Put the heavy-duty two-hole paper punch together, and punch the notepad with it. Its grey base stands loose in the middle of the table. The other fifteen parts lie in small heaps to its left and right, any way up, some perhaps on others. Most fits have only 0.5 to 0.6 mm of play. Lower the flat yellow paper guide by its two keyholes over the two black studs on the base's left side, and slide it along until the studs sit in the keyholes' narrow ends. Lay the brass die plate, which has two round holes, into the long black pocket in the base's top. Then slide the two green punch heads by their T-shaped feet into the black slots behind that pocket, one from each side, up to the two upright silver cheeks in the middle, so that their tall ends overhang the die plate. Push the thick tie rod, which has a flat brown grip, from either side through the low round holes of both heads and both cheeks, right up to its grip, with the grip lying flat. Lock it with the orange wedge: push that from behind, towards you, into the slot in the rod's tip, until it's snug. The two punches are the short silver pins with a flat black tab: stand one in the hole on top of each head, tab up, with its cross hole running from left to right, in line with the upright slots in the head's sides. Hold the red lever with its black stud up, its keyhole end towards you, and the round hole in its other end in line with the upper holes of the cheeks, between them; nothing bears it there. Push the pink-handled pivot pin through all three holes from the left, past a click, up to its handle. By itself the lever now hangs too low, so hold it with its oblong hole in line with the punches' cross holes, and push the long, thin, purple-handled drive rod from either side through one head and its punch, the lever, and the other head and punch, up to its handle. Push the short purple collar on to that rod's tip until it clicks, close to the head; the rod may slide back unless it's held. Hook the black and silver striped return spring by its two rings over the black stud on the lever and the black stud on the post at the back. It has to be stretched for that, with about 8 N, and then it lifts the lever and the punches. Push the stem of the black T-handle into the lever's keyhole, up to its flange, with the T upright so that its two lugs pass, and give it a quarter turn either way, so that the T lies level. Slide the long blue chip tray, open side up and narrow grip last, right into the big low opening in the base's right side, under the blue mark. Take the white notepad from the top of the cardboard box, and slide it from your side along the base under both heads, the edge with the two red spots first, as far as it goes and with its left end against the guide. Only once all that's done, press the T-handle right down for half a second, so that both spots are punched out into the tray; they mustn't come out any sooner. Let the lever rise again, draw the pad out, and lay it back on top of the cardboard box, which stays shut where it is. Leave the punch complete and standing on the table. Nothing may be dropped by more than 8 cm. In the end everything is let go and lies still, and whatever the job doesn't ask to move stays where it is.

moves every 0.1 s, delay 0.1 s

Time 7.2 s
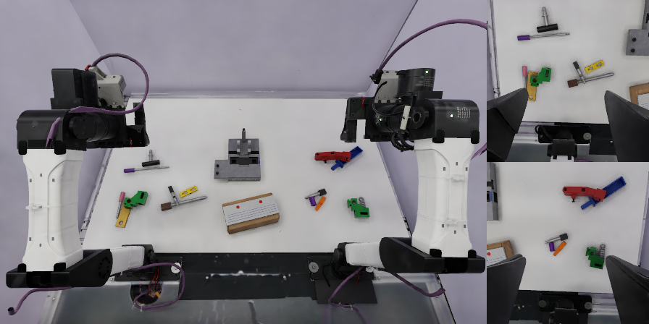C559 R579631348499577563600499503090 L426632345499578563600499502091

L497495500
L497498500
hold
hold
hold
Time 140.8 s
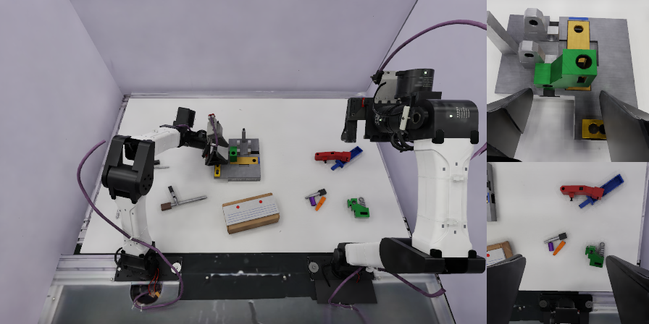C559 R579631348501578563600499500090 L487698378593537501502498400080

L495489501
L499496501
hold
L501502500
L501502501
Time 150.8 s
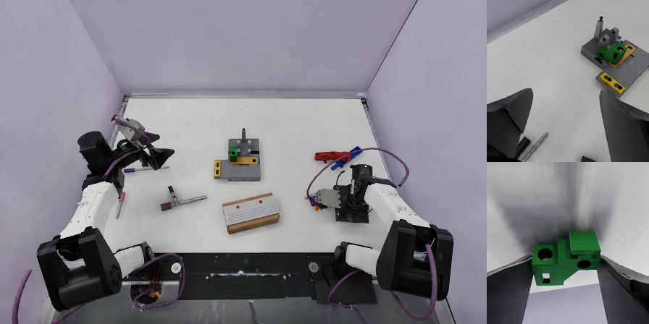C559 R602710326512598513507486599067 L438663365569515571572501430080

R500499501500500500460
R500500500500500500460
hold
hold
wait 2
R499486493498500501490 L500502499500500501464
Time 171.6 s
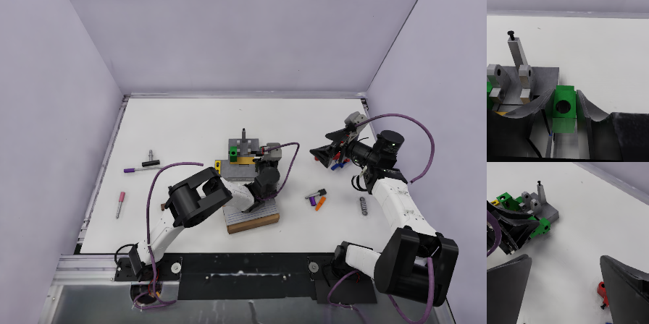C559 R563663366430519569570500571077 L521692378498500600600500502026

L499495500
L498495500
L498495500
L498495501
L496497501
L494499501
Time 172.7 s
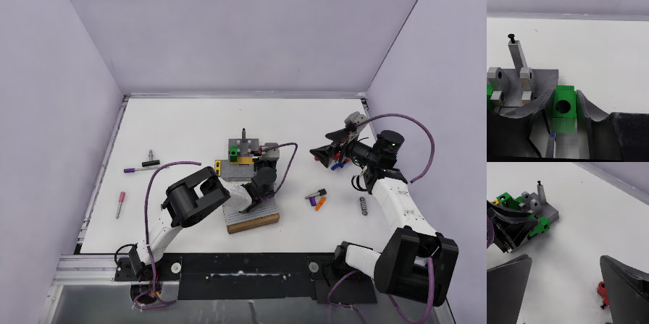C559 R563663366430519569570500571077 L520691378501499600600498499026

L494502501499497501490
L494502501499497501490
L494502501499497501490
L494502501499497501490
L494502500499497502490
L494502500499497502490
L494502501500497502490
L495502500
L495502500
L494502501499498502490
L492502501499497502490
L490502501499497502490
L489502501499497502490
L489502501499497503490
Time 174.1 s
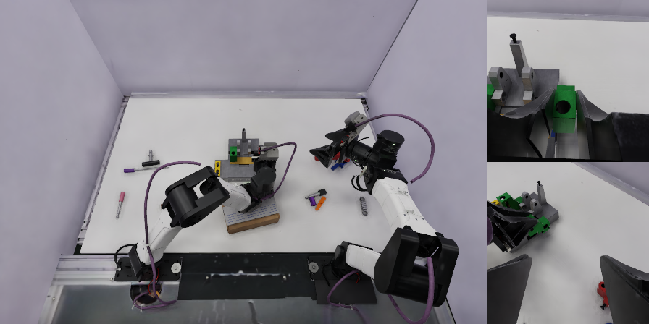C559 R563663366430519569570500571077 L520691378501499600600497499026

L490502501499497503490
L490502501499497504490
L490503501499497504490
L490503501499497504490
L490502501499496504490
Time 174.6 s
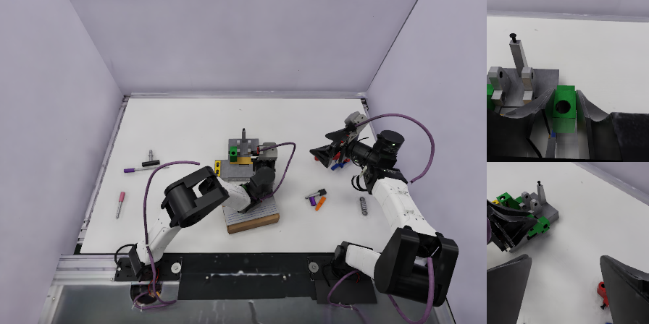C559 R563663366430519569570500571077 L519691378502500600600496498026

L490502501499496504490
L490503501499496504490
L497505499499497505490
L502508497498497506490
L506509496498498507490
L508510495498498507490
L510509496498498507490
L512508497498498506490
L512507497499498505490
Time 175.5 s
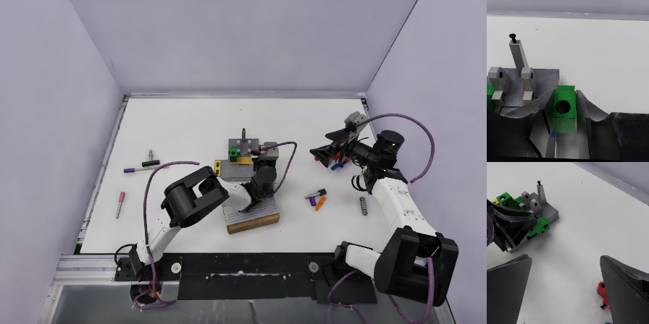C559 R563663366430519569570500571077 L520691378501501600600498499026

L513503499500498503490
L514499499501498501490
L514498499
L514499498
L513499499
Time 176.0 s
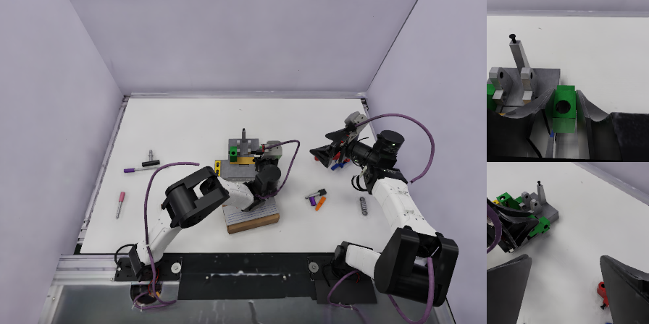C559 R563663366430519569570500571077 L520690378498502600600501502026

L513501499
L513504499
L513504499
L512505499501503500490
L513509498500505500490
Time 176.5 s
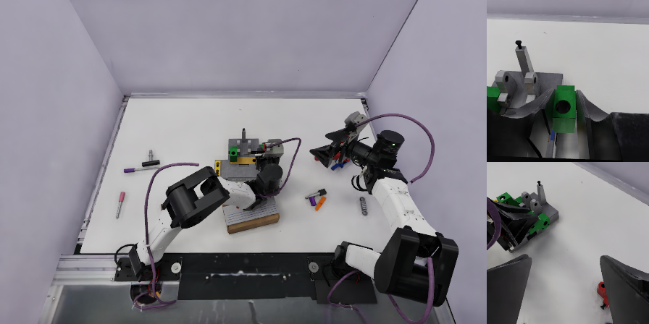C559 R563663366430519569570500571077 L520688378493500600600501507026

L512510498500506500490
L510507498500505500490
L509506498499505500490
L507503498499504500490
L505498499500503499490
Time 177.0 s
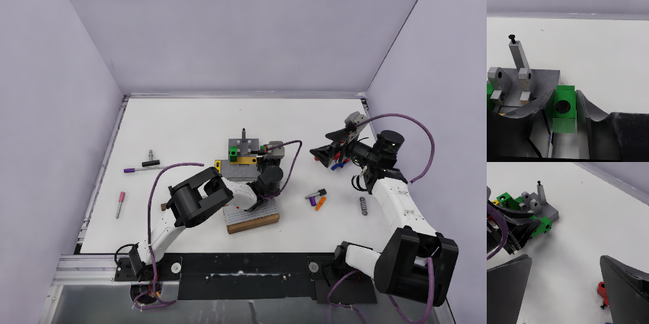C559 R563663366430519569570500571077 L522691379495500600600502505026

L503497499
L501497499
L500497499
L499497500
L499497500
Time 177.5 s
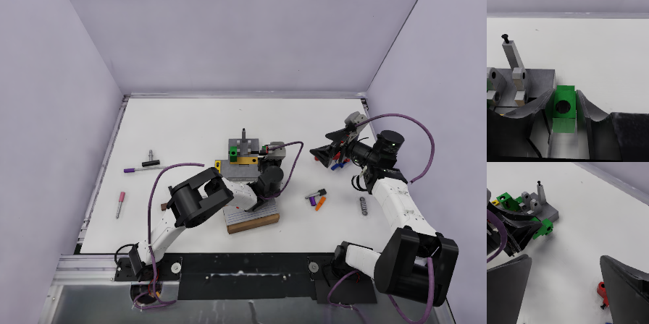C559 R563663366430519569570500571077 L523691378498500600600501502026

L498497500
L498496500
L498496500
L498496500
L499496500
L498497500
L499497500
L496497501
L493497502
L492497502
L492497501
L495498500
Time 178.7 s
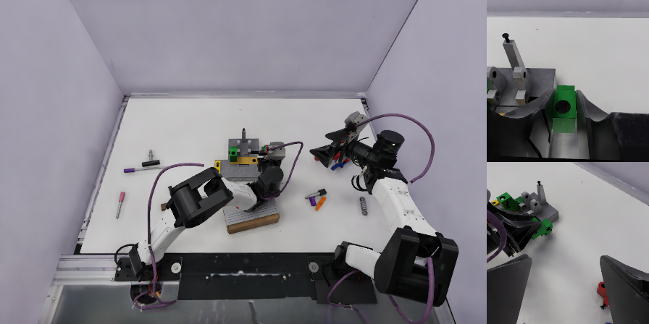C559 R563663366430519569570500571077 L523691378498501600600502502026

L495498501
L495499501
L495499501
L495498501
L496497502
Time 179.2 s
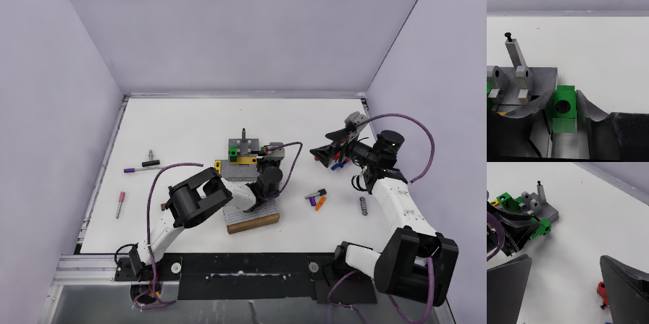C559 R563663366430519569570500571077 L522692378498501600600502502026

L497496503
L497497503
L498499502
hold
hold
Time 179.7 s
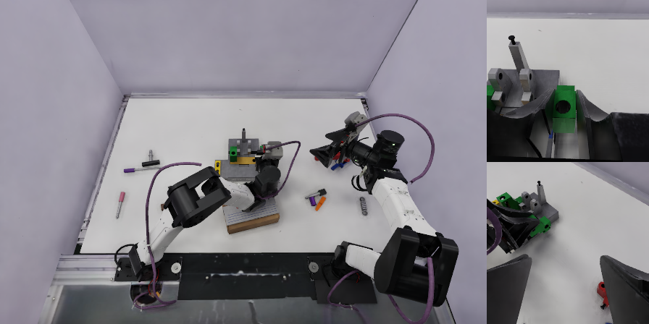C559 R563663366430519569570500571077 L521691378498500600600501502026

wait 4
L501502499
L501502499
L501502499
L501502499
L501502498
L501502499
L500502499
L498502500
L497502501
L497501501
L497501501
L498500501
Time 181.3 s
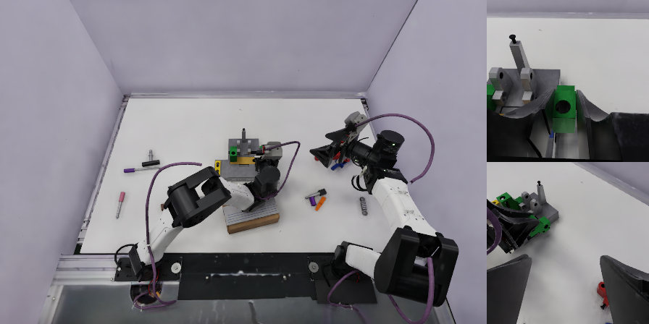C559 R563663366430519569570500571077 L520691378498501600600501502026

L497499501
L497499502
L497498502
L495499502
L493499502
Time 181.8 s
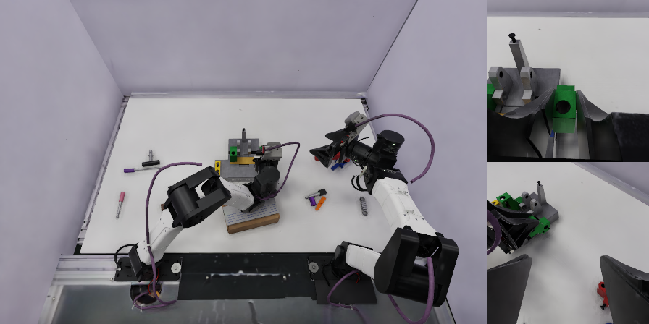C559 R563663366430519569570500571077 L520691378498501600600501502026

L491499502
L489500502
L490500503
L490500503
L491500504499497501490
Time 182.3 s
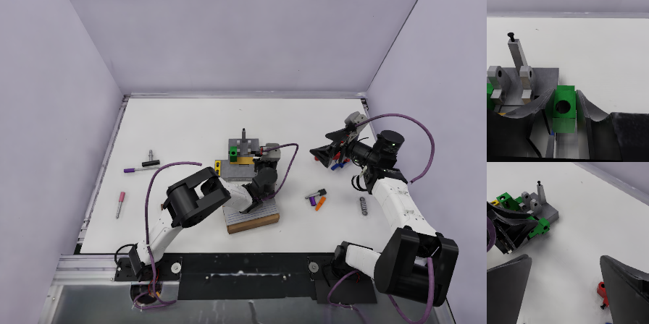C559 R563663366430519569570500571077 L520691377501500600600500499026

L491500504499497501490
L490500504499497501490
L490500504499497501490
L491500504499497501490
L492500503499497502490
L493500503499497502490
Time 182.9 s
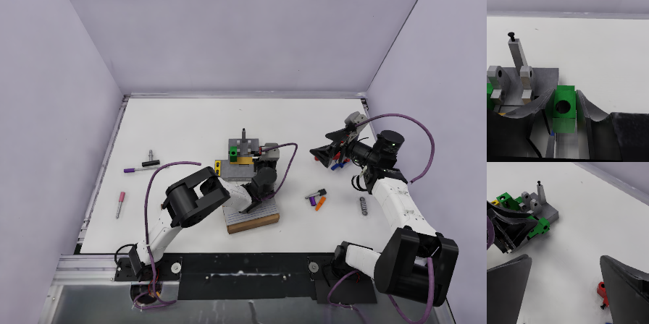C559 R563663366430519569570500571077 L520691377501500600600498499026

L493500503500497502490
L493500503500497502490
L493500502500497502490
L493500502500497502490
L493500502500497502490
L494500502500497502490
L492500502500497502490
L491500502500497502490
L489500502500497502490
L488500501500496502490
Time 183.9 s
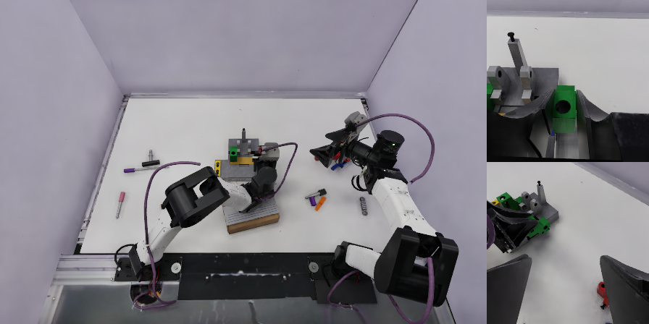C559 R563663366430519569570500571077 L520691378502501600600499498026

L488500501500496502490
L488500501500495502490
L488500501500495502490
L488500502500495502490
L488500502500495502490
L488500501500495502490
L488500501500495502490
L488500501500495502490
L495507499499495504490
L500511497498496505490
L504515496497496507490
L505515496497496507490
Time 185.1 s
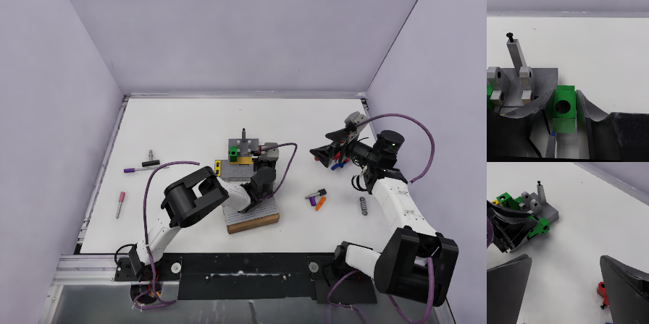C559 R563663366430519569570500571077 L520691378503501600600499497026

L507510498498496505490
L510505499499496503490
L511500500501497501490
L514497500502498499490
L513497499502498497490
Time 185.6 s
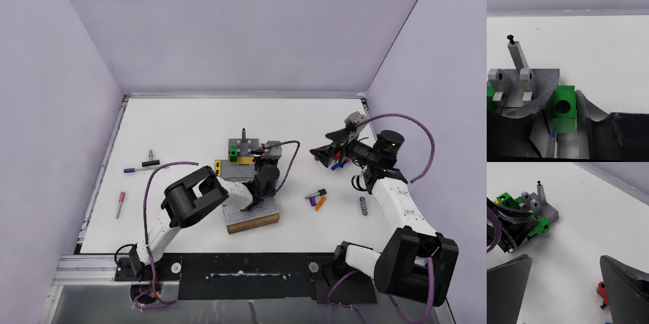C559 R563663366430519569570500571077 L520691378500502600600502500026

L512497499502498497490
L512497498502499497490
L512497498503499496490
L512497498503499496490
L512497498503499496490
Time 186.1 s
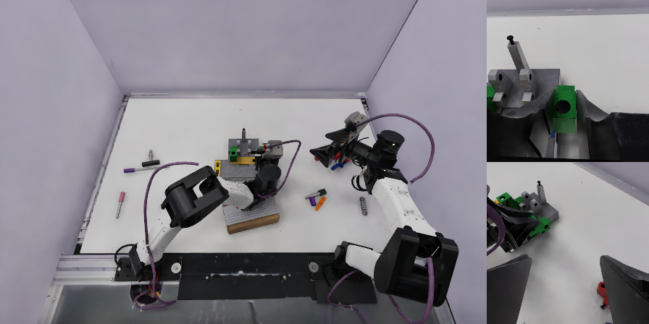C559 R563663366430519569570500571077 L521691378499503600600504501026

L511497498503500496490
L511497497502502496490
L510498497502503496490
L510498498501504497490
L509498498501504497490
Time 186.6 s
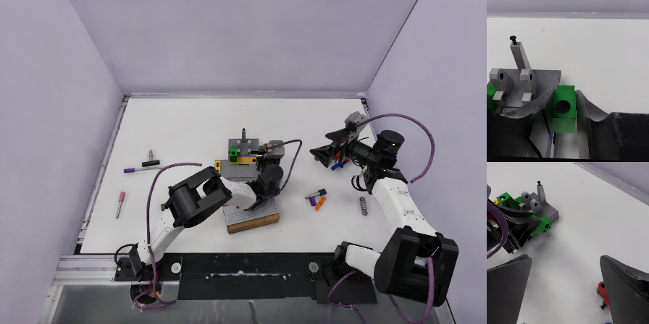C559 R563663366430519569570500571077 L521690379494500600600501506026

L509504497499505500490
L507508497498505502490
L506509498498505502490
L505509498498504502490
L504509498498503502490
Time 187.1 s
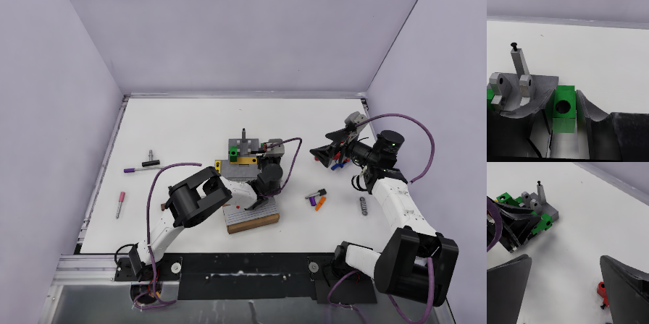C559 R563663366430519569570500571077 L522688379495499600600498505026

L502509498498502502490
L500508498498501502490
L499507498
L498506498
L498504499
